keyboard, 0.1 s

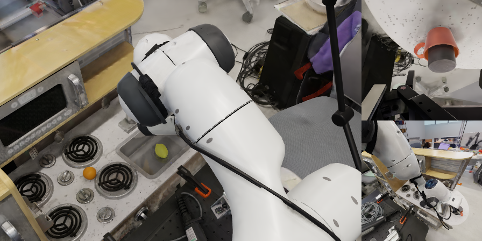R 46 973 941, 14 79 60, -97 0 24, 78. Camera 1073, 0 76 65, 100 0 0

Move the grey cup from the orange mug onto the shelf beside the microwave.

> d1 f7 w6 x3
